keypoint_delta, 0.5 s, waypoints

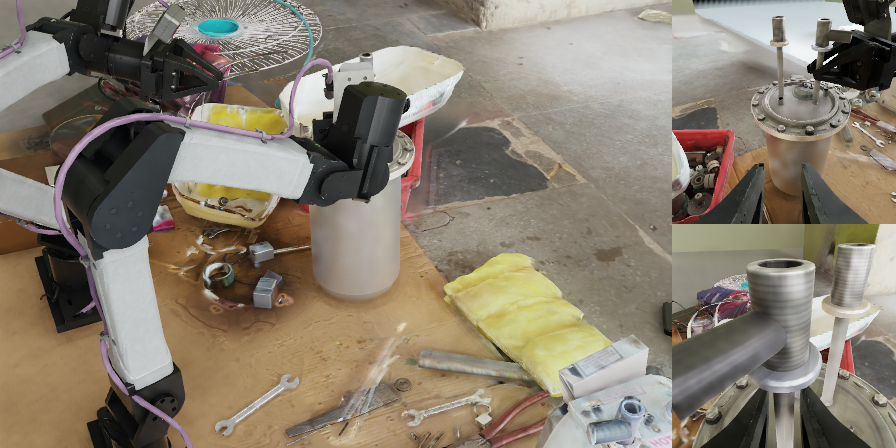R 10 559 1040, -12 14 98, 99 -2 12, 17. L -179 538 1121, 97 18 -15, -15 0 -99, 20. Camera 859, 0 58 82, 100 0 0

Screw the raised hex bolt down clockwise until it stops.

R490481501491487497456487497 L500500500501500505500500496
